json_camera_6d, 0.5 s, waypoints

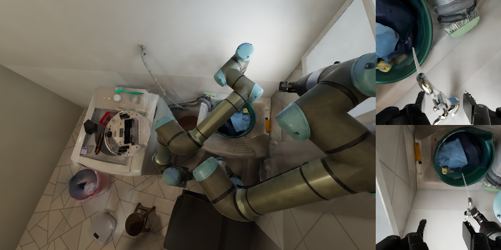R 390 -137 518, 22 -17 96, -97 -11 20, 50. L 307 -302 887, 19 4 98, -60 -79 15, 54. Camera 1375, -15 -34 -93
{"right": {"position": [0.390, -0.137, 0.518], "rotation": [-0.074, 0.979, 0.189, -0.973, -0.113, 0.203], "gripper": 0.050}, "left": {"position": [0.307, -0.302, 0.887], "rotation": [-0.778, 0.614, 0.131, -0.597, -0.788, 0.148], "gripper": 0.054}}

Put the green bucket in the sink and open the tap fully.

{"right": {"position": [0.390, -0.145, 0.495], "rotation": [-0.072, 0.976, 0.207, -0.973, -0.114, 0.200], "gripper": 0.051}, "left": {"position": [0.316, -0.311, 0.882], "rotation": [-0.780, 0.613, 0.128, -0.596, -0.789, 0.147], "gripper": 0.053}}
